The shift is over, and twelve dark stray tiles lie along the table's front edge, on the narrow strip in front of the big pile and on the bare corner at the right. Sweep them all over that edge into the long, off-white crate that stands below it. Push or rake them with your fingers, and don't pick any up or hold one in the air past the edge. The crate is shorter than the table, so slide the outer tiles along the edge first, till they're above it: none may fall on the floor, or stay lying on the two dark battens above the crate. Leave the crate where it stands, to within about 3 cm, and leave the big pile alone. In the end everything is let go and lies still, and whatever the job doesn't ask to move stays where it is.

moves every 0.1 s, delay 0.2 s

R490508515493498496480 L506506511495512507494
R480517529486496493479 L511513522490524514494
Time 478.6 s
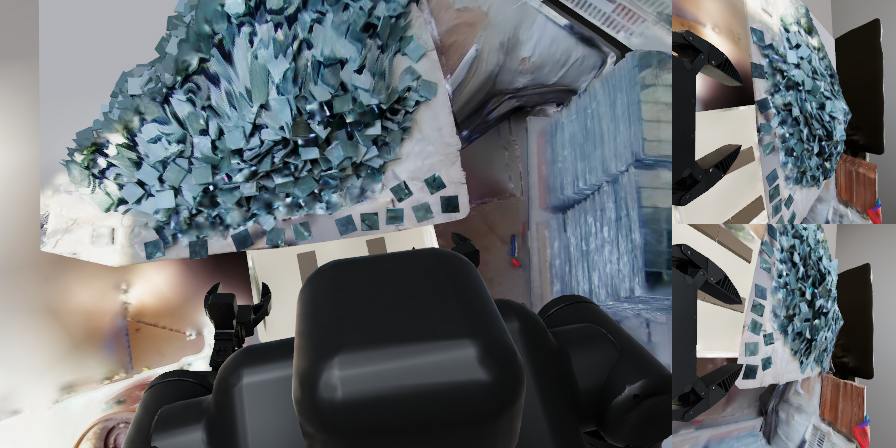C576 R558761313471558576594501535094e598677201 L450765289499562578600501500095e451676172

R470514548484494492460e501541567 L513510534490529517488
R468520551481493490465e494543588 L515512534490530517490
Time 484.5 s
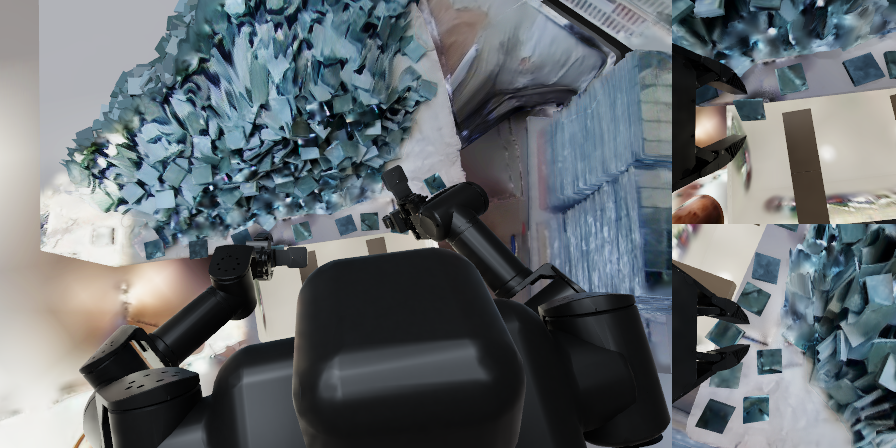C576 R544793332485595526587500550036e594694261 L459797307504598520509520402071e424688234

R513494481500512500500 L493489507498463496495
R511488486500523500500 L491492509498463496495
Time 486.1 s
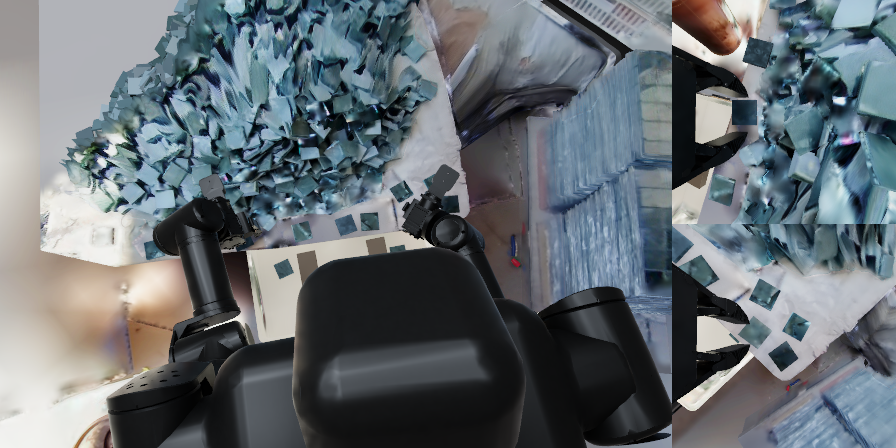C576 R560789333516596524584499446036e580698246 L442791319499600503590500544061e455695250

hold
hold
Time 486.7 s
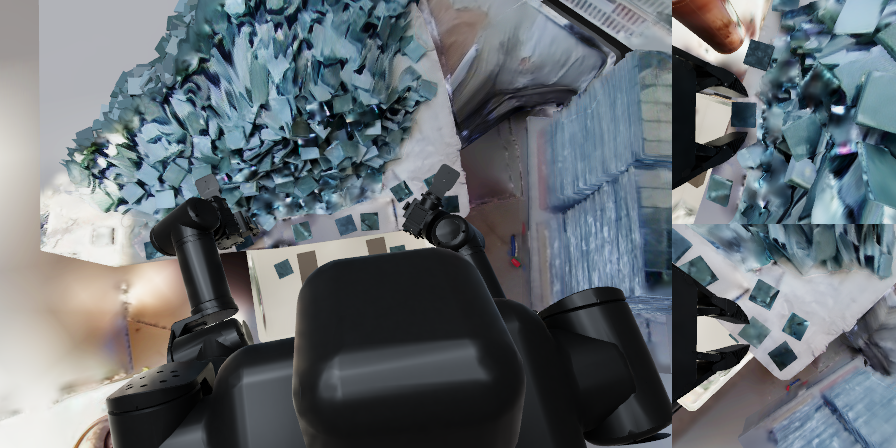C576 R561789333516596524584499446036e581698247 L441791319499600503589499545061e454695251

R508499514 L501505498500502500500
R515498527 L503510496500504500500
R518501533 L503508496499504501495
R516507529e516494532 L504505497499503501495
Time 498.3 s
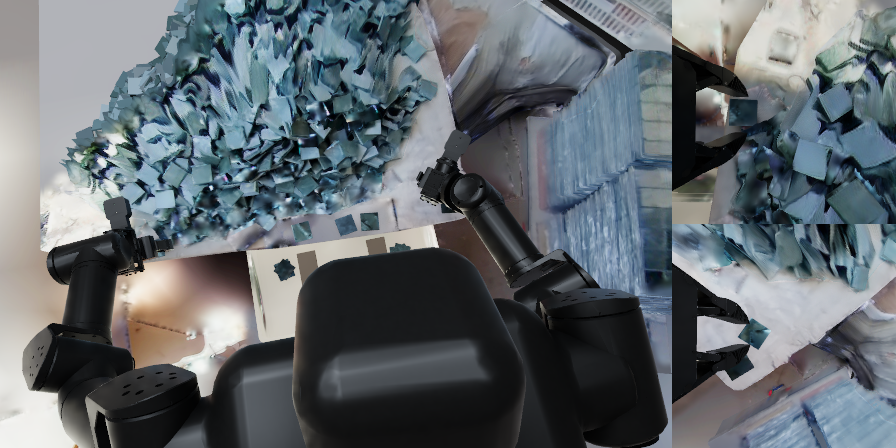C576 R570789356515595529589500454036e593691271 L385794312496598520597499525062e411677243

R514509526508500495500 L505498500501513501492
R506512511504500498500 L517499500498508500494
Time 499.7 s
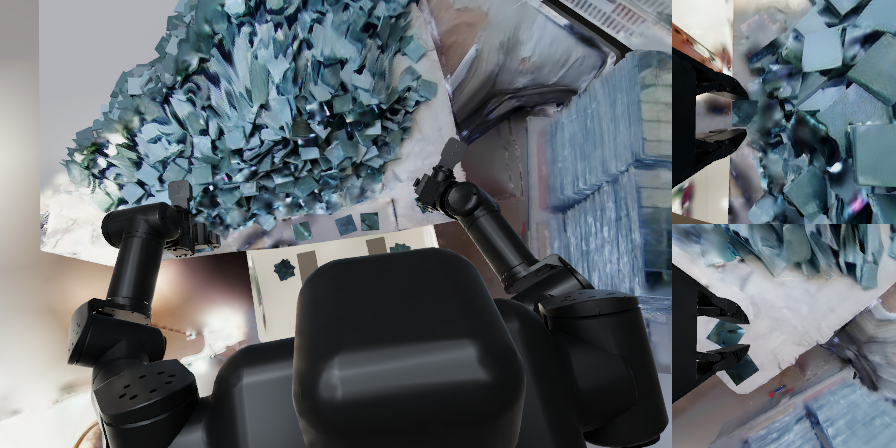C576 R566792349514595527588501453036e593693267 L420793316498600504599501514051e423683252

R488502474 L537500506
R487502475 L537500506501501499500
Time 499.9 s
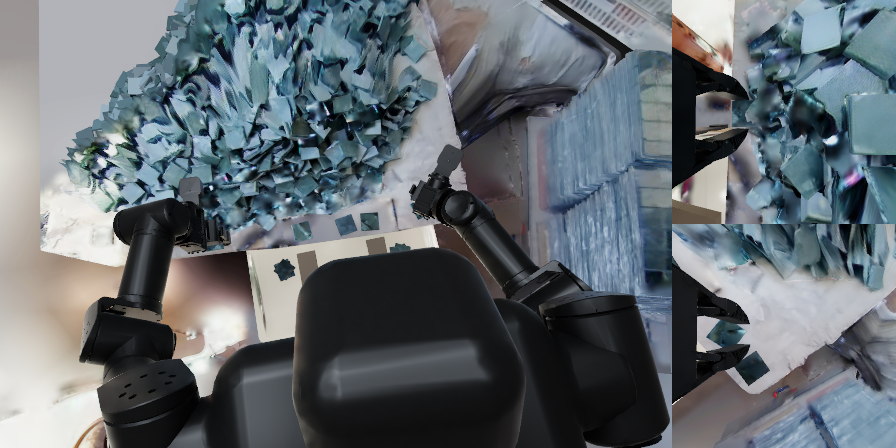C576 R564792344514595527589500454036e594693263 L427793317498600503599501516051e427685253

R485501475 L536501506501504499500
R486501475 L535501503500515501500
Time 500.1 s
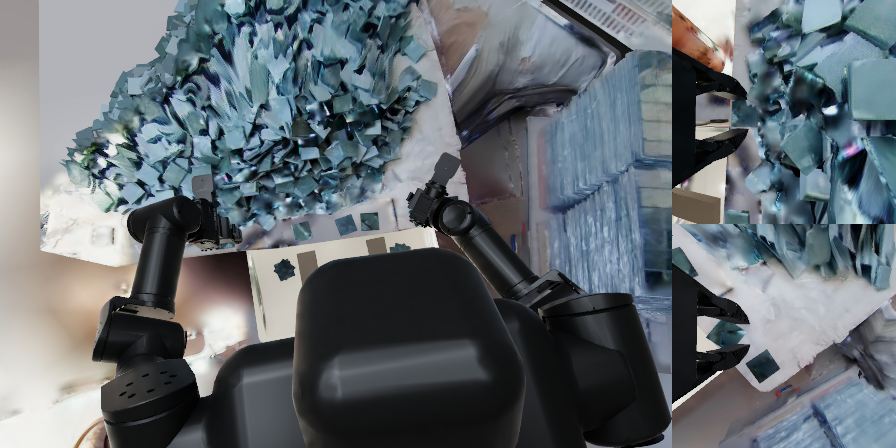C576 R562792339514595527589500454036e594694260 L434793318499600503599501516051e430687253

R486501475 L533501501500526503500
R487500475 L531500500504529504500
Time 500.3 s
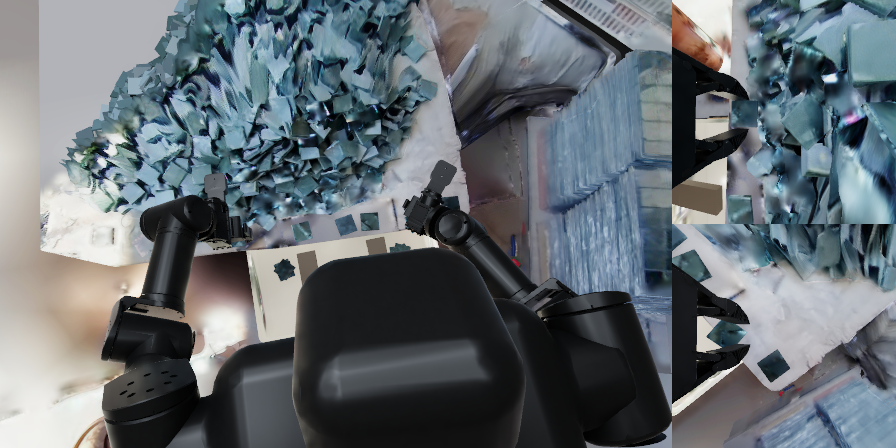C576 R559792335514595527589500454036e594695256 L441794318499600503600501507051e432687254

R486499475499499500500 L527500496507527505500
R505493493494489501513e522492509 L529502487504514499507
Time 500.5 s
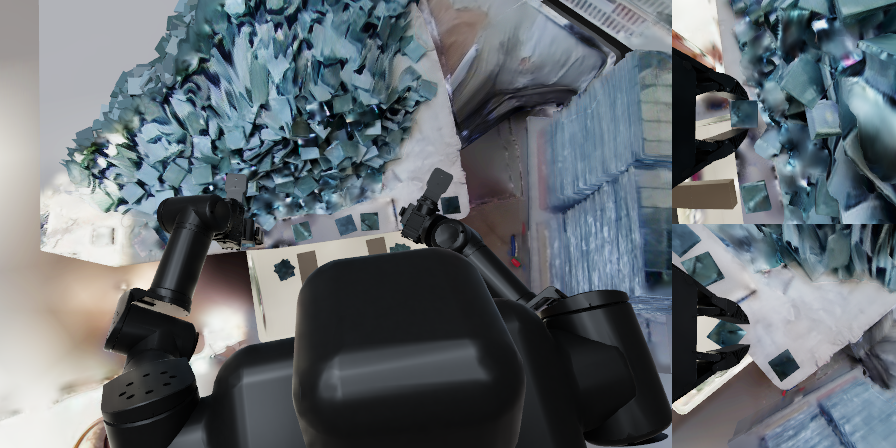C576 R557792330514595527589500454036e594695253 L447794319497600506599504486051e432687254

R524486511490480503513e537484532 L533503483499502493507
R548489536491476501521 L529503484498499490511
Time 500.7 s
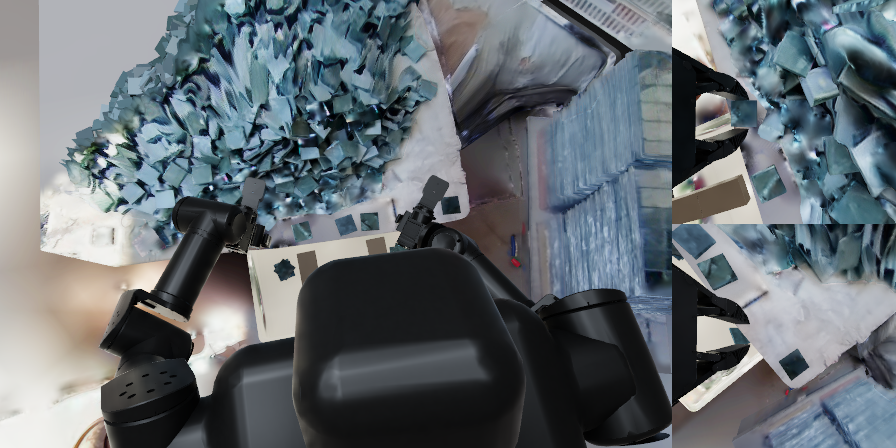C576 R555792324510597522592499460038e598694254 L453794317497599510596505474052e431688251

R551500538489474502515 L530502486498501489508
R552505535489478501509 L528498485498505493506
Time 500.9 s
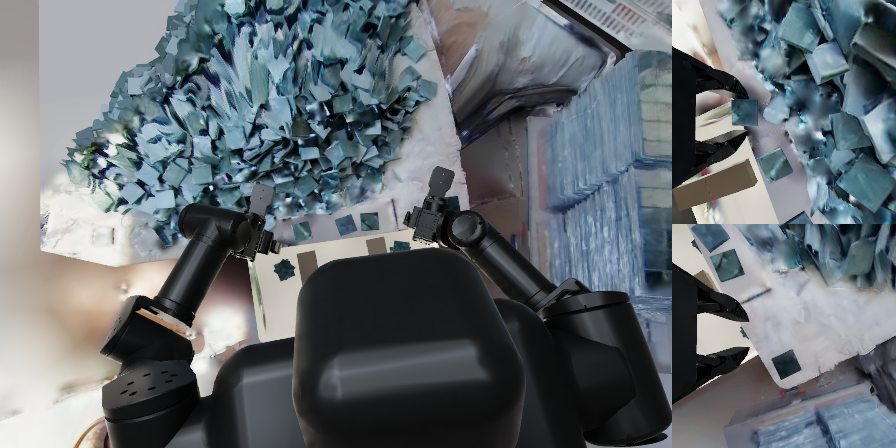C576 R563789331504599517598499478050e604689263 L460794313504600509597498475058e431689249

R547505531490481500500 L527494485499508497500
R525503516494489500500 L539492500504518500508
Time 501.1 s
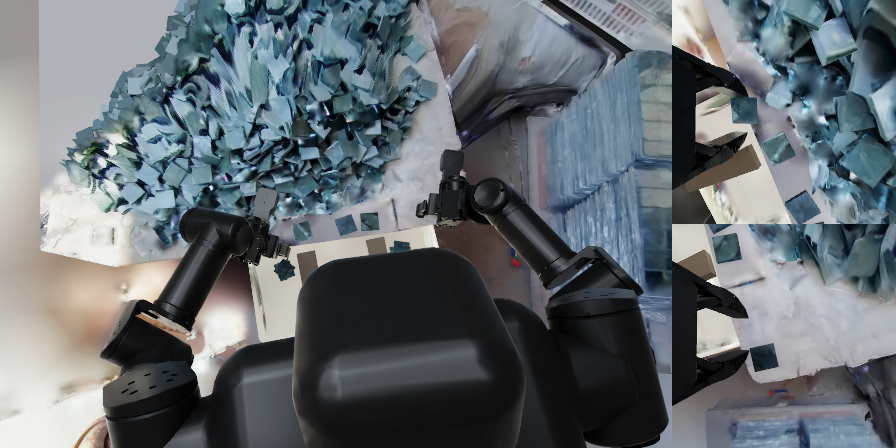C576 R574791338500600509600500496059e606684276 L465794310510599507596492473062e431689248

R511500506 L549491514509527504508
R500502497 L561494524511531504513
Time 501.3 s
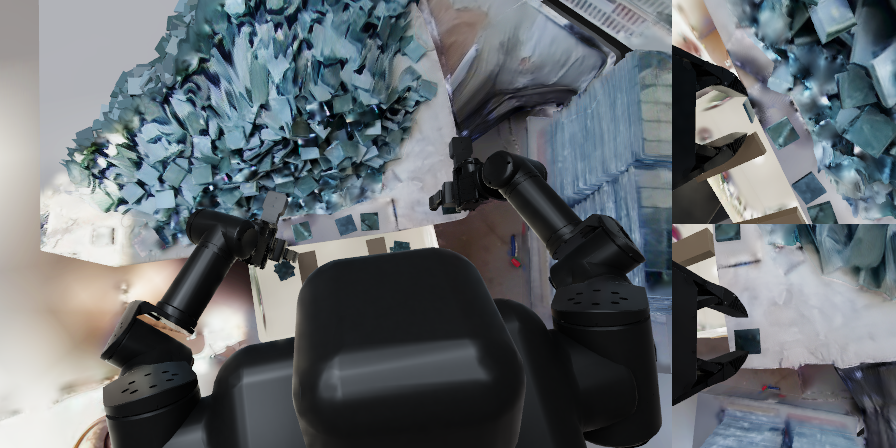C576 R580791343500600505600500505059e606680284 L471793309510599507592493462065e432689249

R500501498 L563500525511532504510
L559504525511532506509
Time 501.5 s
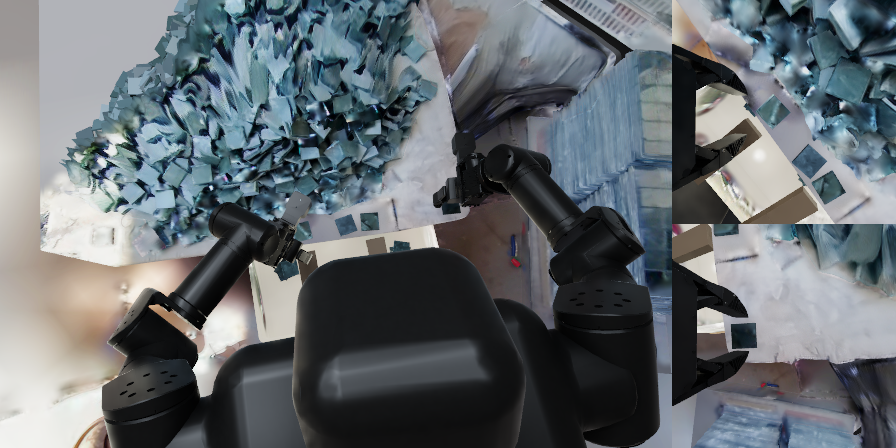C576 R581791342500600504600500505059e605680285 L484792314510599513582499443071e436689254

L558506525511532506505
L552506522510528505500
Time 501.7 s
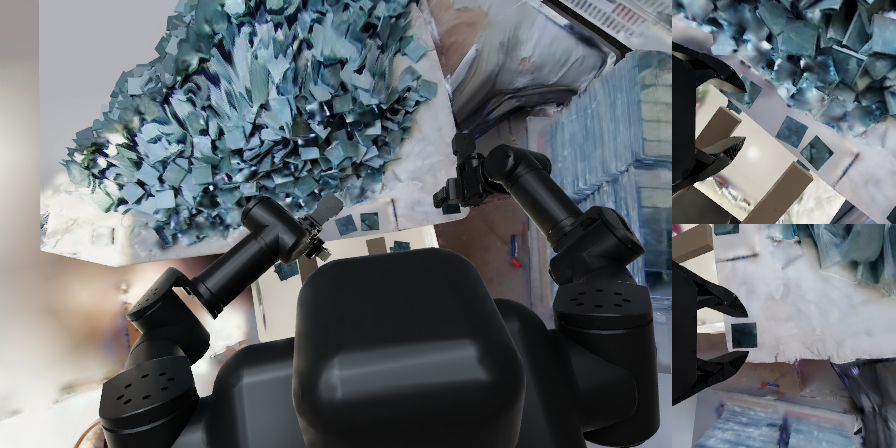C576 R581791342500600504600500505059e605680285 L496792319510598519567508426078e443688261

L544507519509525505500
L523504511505514504500
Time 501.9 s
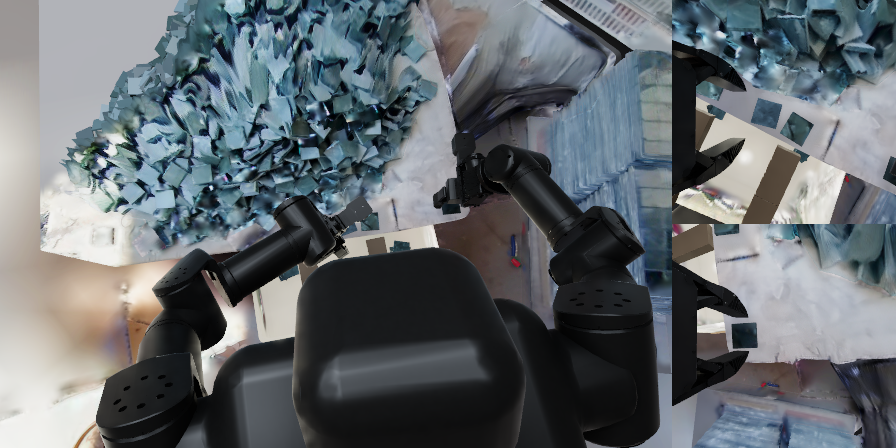C576 R580791342500600504600500505059e605680285 L508793324512596524549515414080e450686267

L505501504501504502500
L496501502
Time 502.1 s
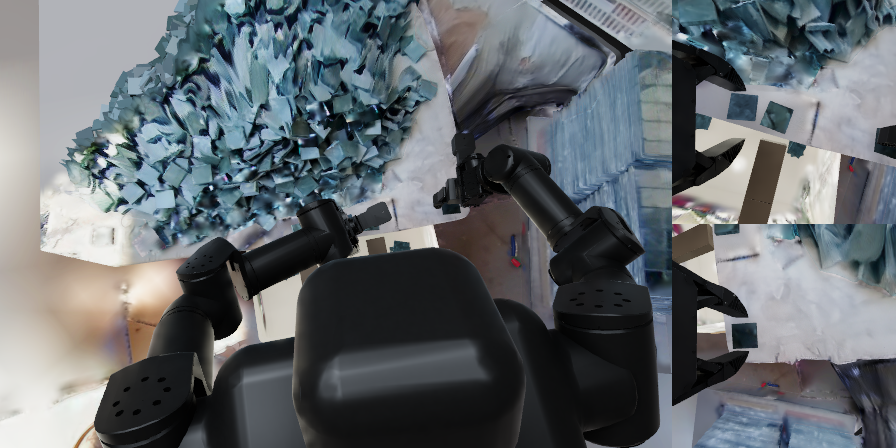C576 R580791342500600504600500505059e605680285 L515794326513596527538520410080e455685270

hold
hold
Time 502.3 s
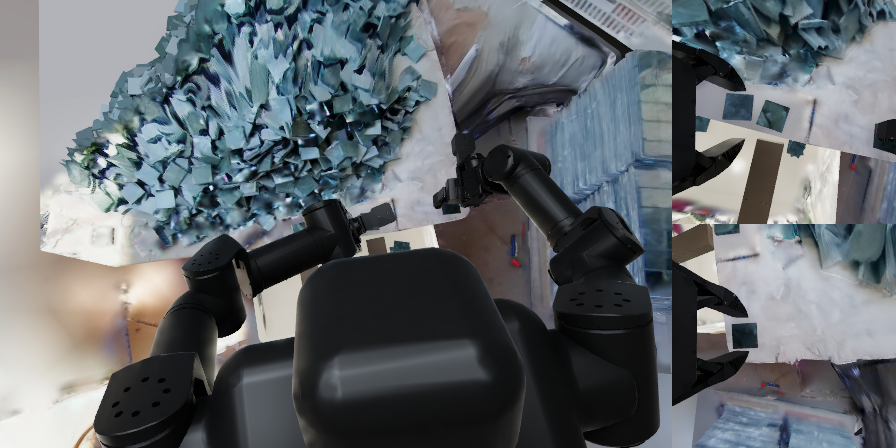C576 R580791342500600504600500505059e605680285 L514795326512596526538520410080e456685270

hold
R502505498501496500500 L499505502
R503510497501491500500 L497509503
R502509497500494499500 L496509499
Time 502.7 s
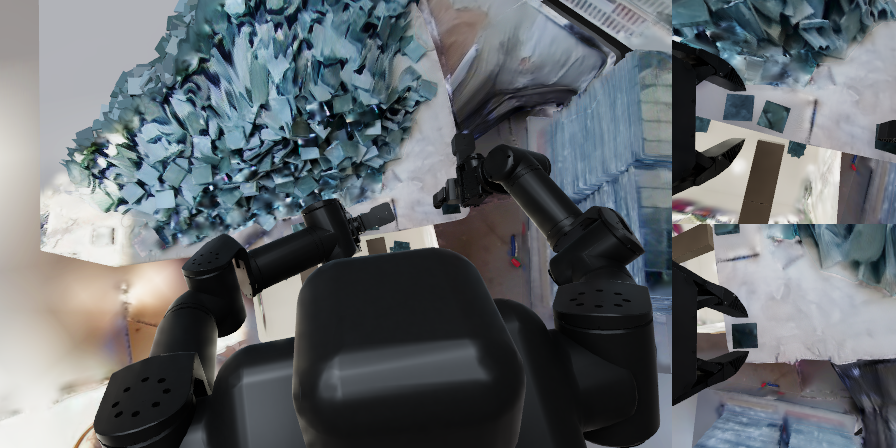C576 R580792342499600504600501507059e605680285 L514795327512596526538520410080e457685270

R499505500 L499507495
R496501499500494500493 L503504486
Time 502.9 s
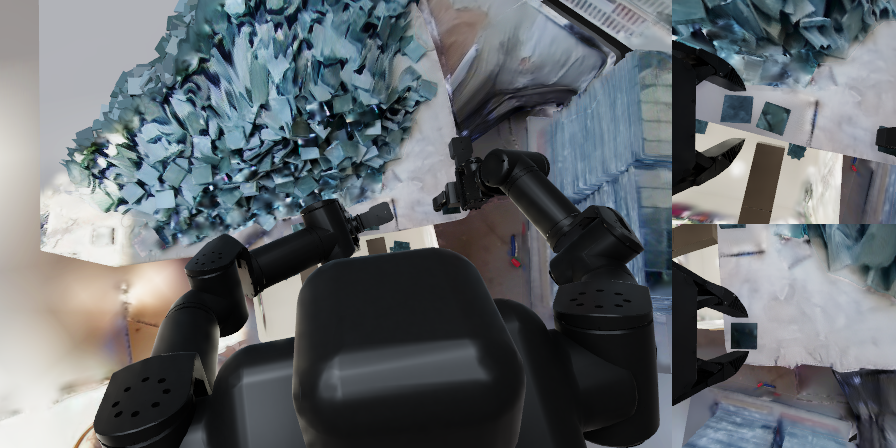C576 R581794341499600504599500513059e605680285 L513797327512596527538520410080e457685270

R495499498500487500493 L503502480
R487498497500488500492 L503502474
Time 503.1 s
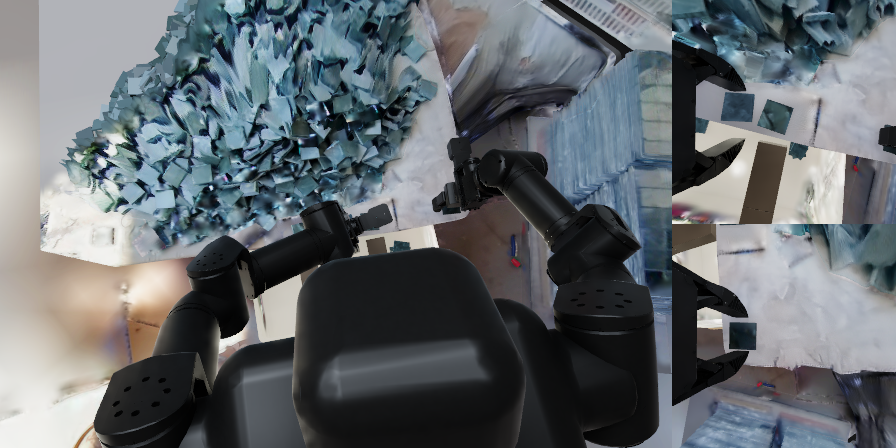C576 R580795341499600504599500516058e605679286 L513798325511596527538521410080e457686269

R478499495500492500495 L503501474
R473500491500484500500 L503497475499494499500
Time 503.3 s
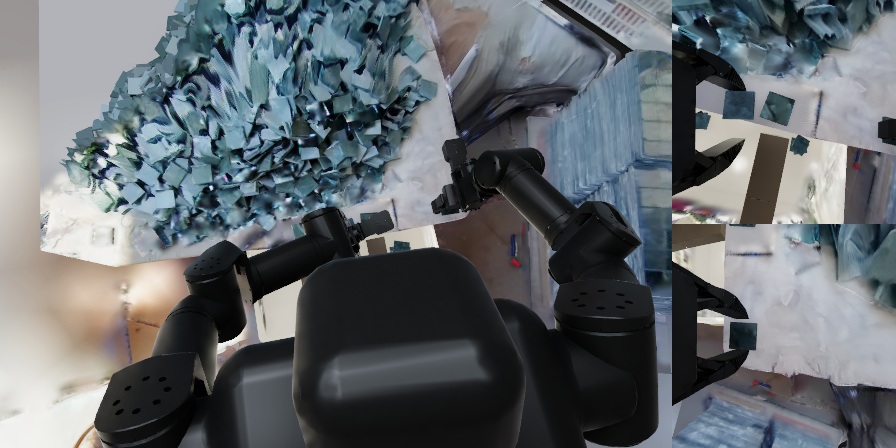C576 R578794341499600504597500525052e604679287 L513798320511596527538521410080e455687267

R472500489500474500500 L502492477498488498500
R472500484500470500500 L490489490496476496492
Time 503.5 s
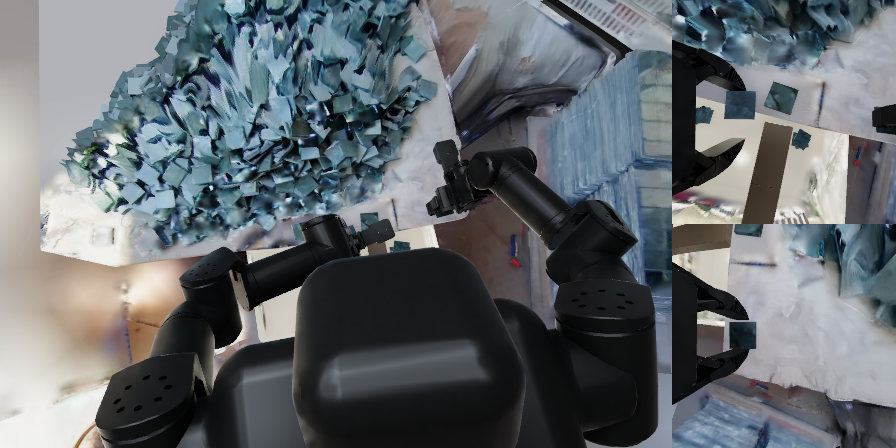C576 R573794339499600504594500534050e603679287 L514798316510596527541521411080e454689264

R475500481500470499500 L477487502494467495492
R477500478499479500500 L468491511493463495487
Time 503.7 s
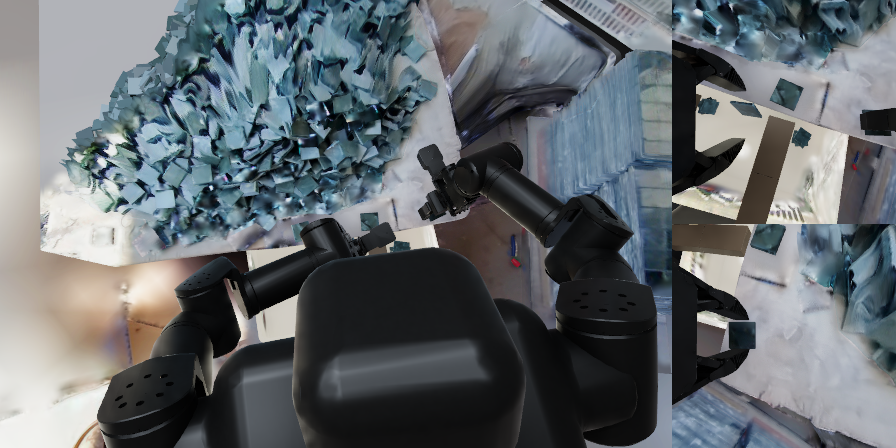C576 R567794337497600504585500553050e603678289 L513795313509596526554517418079e452691260

R476500476498488501500 L469495511493463495491
R477501474495494505513 L468498510493462495488
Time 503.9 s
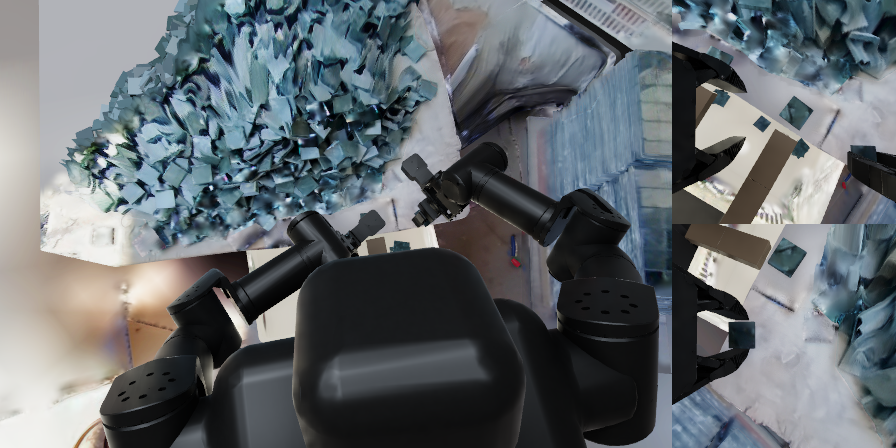C576 R562794332497600503574500567050e602678289 L506793315505597524574512434072e452692256

R474501473491498509513 L468499510493462495492
R475501474494500506510 L466500510493463495494
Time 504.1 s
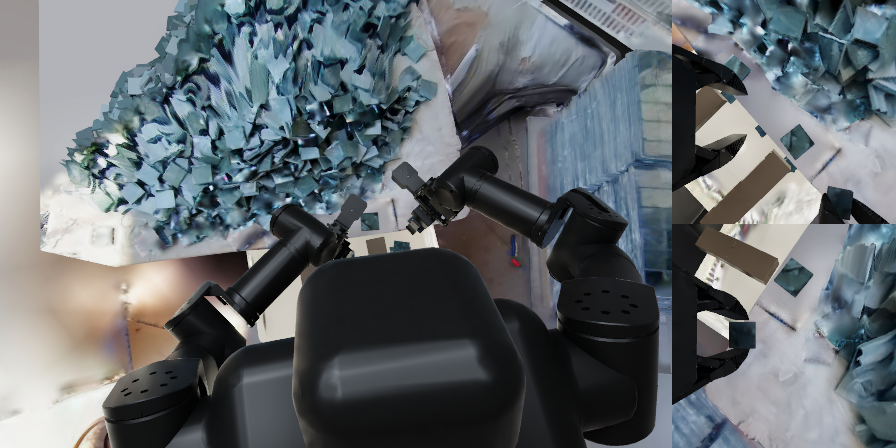C576 R557794328494600500571505570052e602678289 L499792318502598520590507456066e454694253

R476501476e495512486 L467500509494463494500
R471491483500512499500e489519478 L467501509494463495500
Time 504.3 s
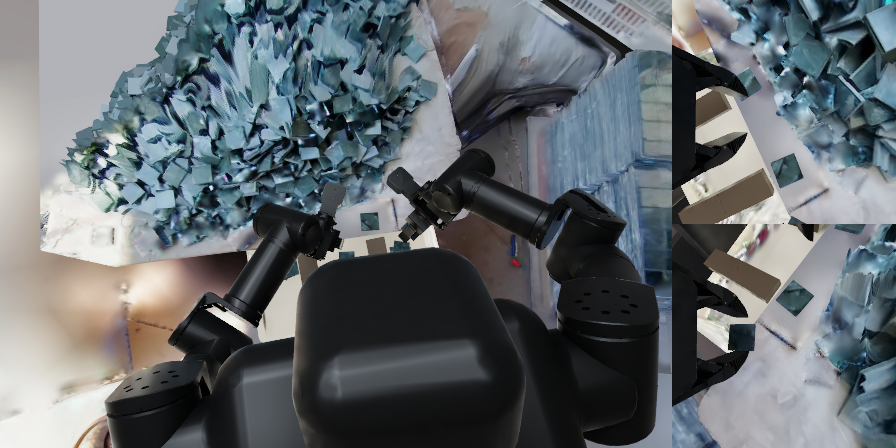C576 R552794323489599495571511570062e602680288 L493792321501599516598502481061e457695251

R470482495501524497500 L468502508493463495500e500499503
R464488513502532497500 L483501504496479496500e491498504
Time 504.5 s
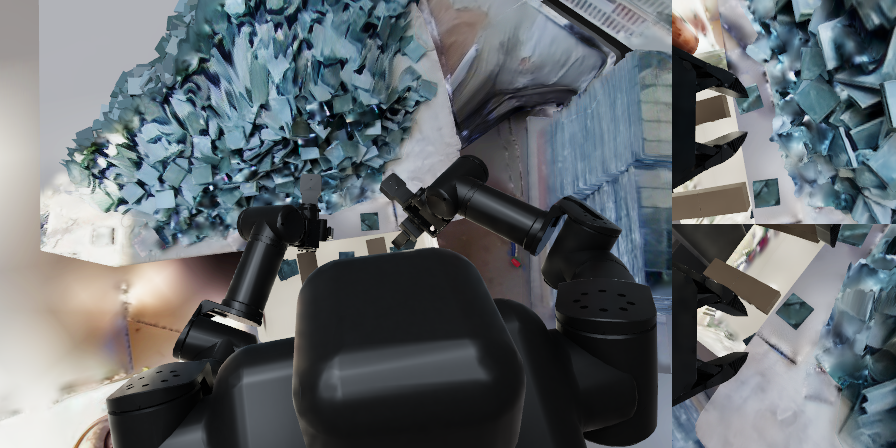C576 R547793319491600496575509565063e599683284 L485792323500599512600499508060e458695250

R459499522502537496500 L489502501499495500500
R460505521502536496500
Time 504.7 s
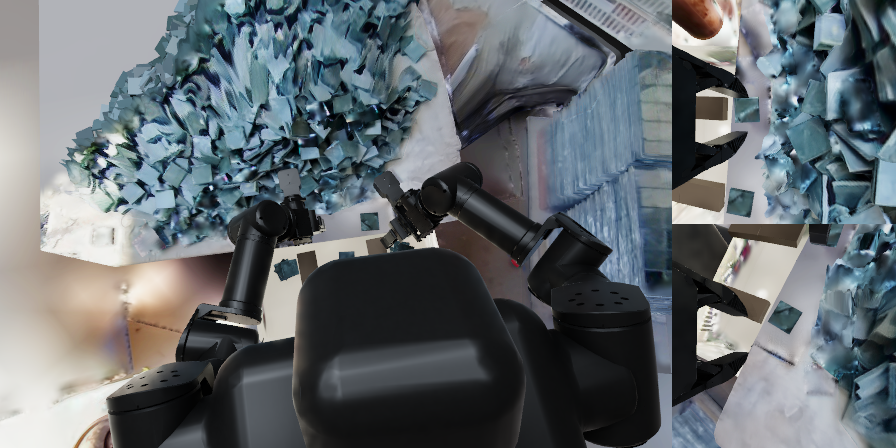C576 R540790322494600500588505547063e592688280 L481792324502600509596496526060e458695251

R465507518501533497500
R481505508500518498500 Le491499502
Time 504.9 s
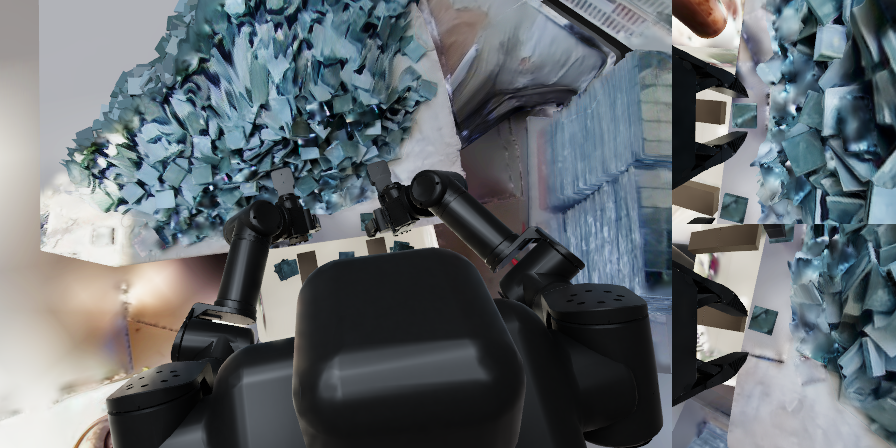C576 R531790327498600504598501522063e582691278 L481792324501600509597496526060e457695251

R495502500499505500500 Le491499502
R503500501 L496501500
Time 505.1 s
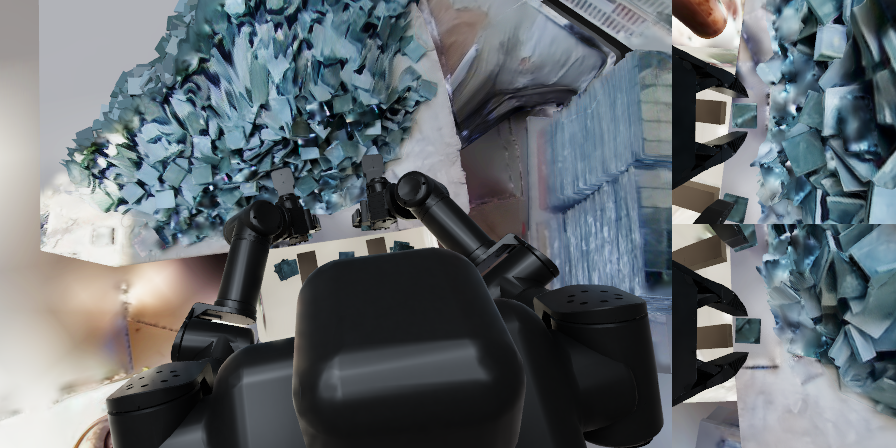C576 R526792329499600504600500507063e576692277 L482792324503600509596495526060e456695251

R502500501
L502500499
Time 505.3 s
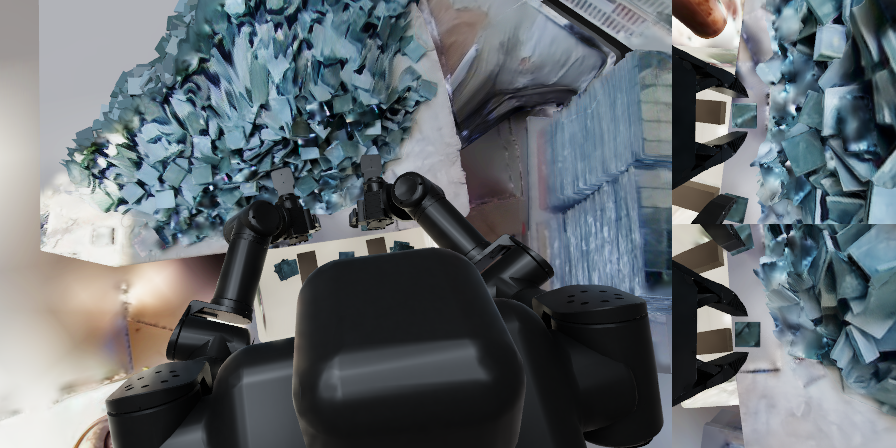C576 R526792329500600504600500507063e575692277 L480792324501600509597497526060e455694252

hold
hold
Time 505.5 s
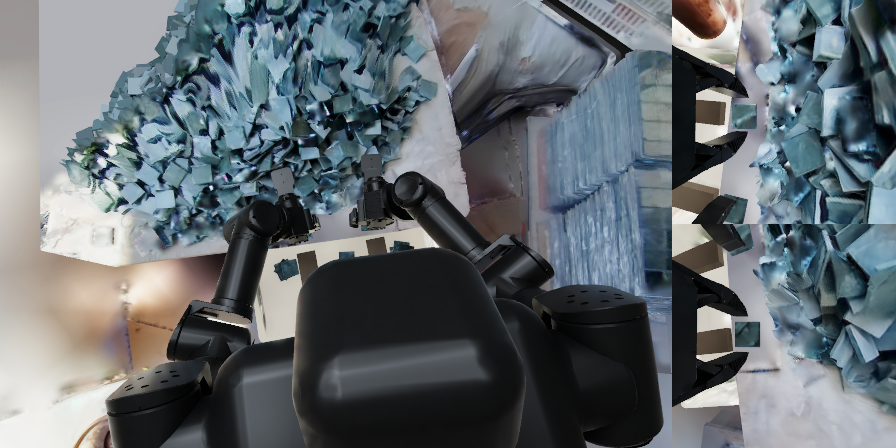C576 R526792329500600504600500506063e575692277 L481792324502600509597496526060e455694252

hold
hold
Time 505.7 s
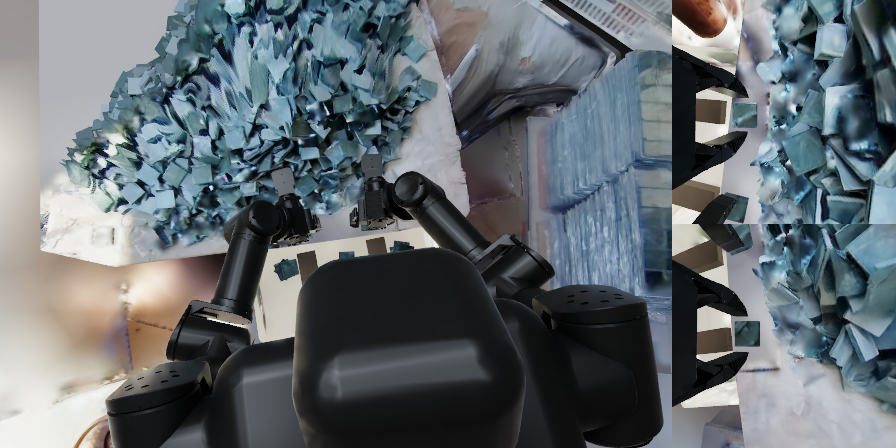C576 R526792329500600504600500506063e575692277 L481792324502600509597496526060e455694251

hold
R499505501 L501505500
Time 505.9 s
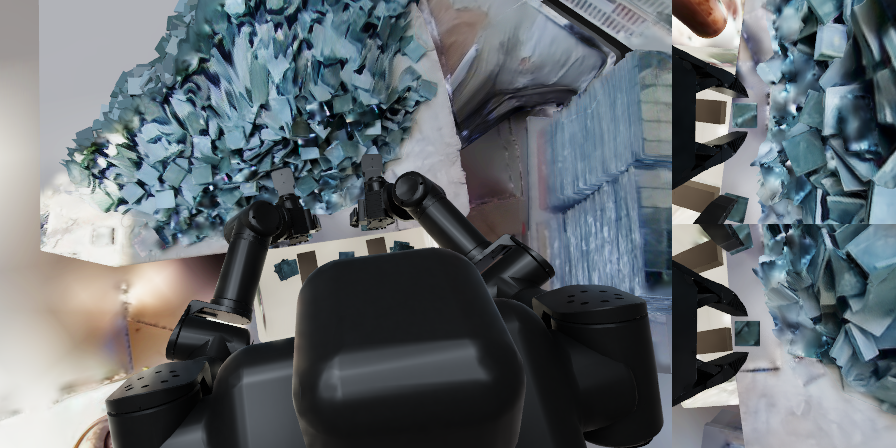C576 R526792329500600504600500506063e575692277 L481792324501600509597496526060e455694252

R499510502 L502510499500499500500
R500508501500499500494 L505507499500497500500
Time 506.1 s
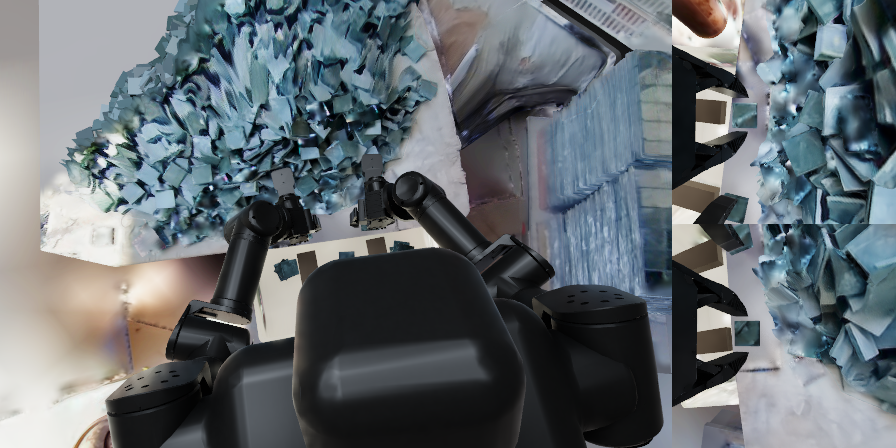C576 R527792330500600504600500506063e575692277 L481793324501600509596496526060e455694252

R502504500500499500494 L508502499500495499500
R505501501500495499488 L508500499500493499491e496500499
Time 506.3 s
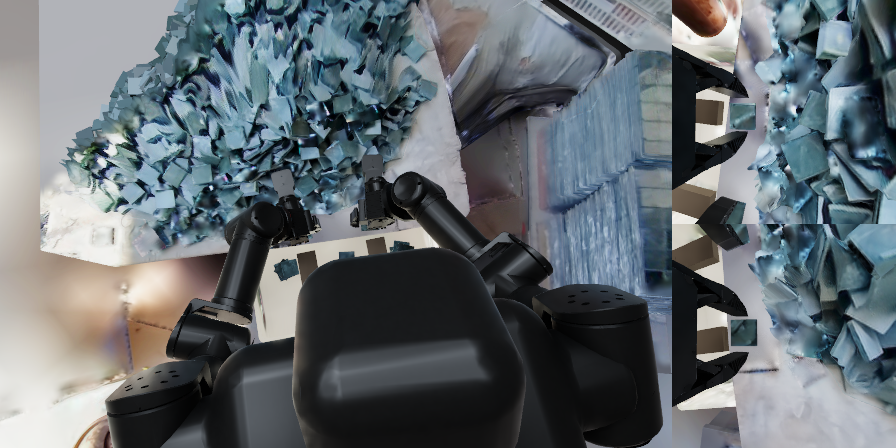C576 R527794330499600504600500506062e575691278 L481794324501600509596497528060e456694252

R508499501500491499491e512494512 L507499499500493499491e493500499
R516498502501505500494e519499501 L513500498500509502492
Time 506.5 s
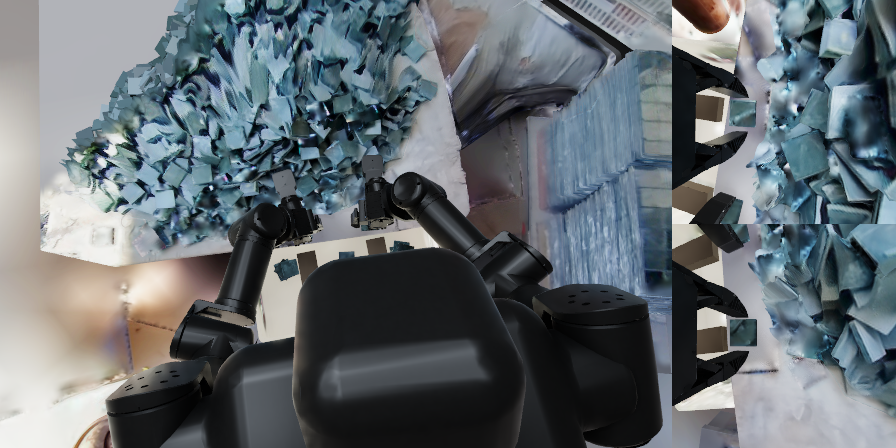C576 R527795330499600504600500508056e575691279 L484794324502600509594495534058e456694252

R526500503501520499500 L526500497499523502500
R528502495499526500500 L532499497500529501500
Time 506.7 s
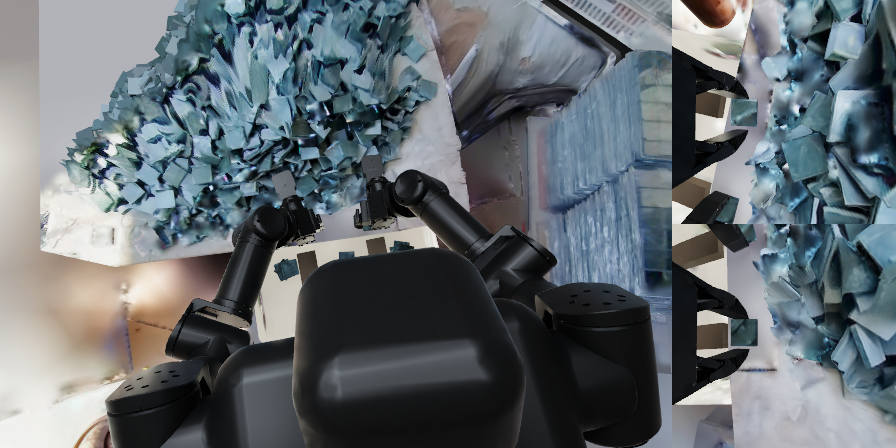C576 R530794331499600505600500507051e579691279 L485794323501600509595496530052e455694253

R528501493500527500500 L532499496500530499500
R528501491499527498500 L531499492500525495511e495491518
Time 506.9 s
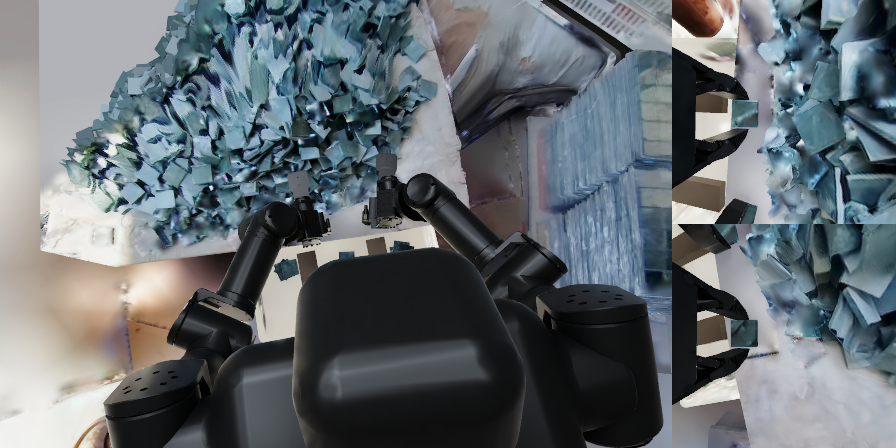C576 R536794330501600504599500488050e582692274 L492794323502600508600497509051e456692257

R527501487498527497500 L532499490500520491511e491492513
R527501484497519494512 L527501488500511494510
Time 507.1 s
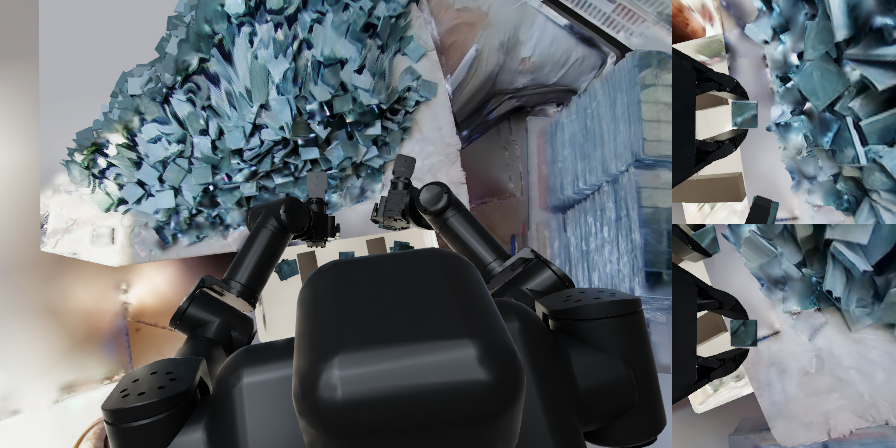C576 R542794329503600504595498468050e584694268 L500794321508599507599492491053e455690261

R527501481495510491512e509500492 L528500488499504496505
R527501481496504494509e519498493 L529493487500500498506
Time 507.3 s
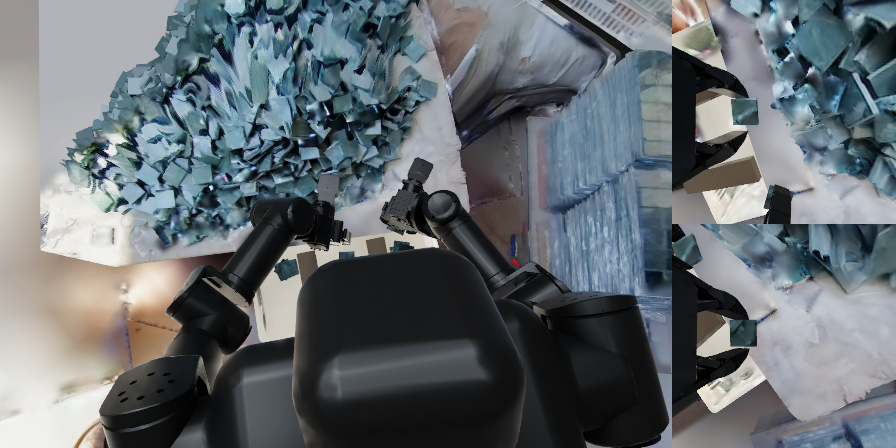C576 R548794327507600501588494454053e585695264 L504794319513599506598488482061e455690262

R528501483 L523487487502498500500
R522492486508488500517 L491482486507493501515
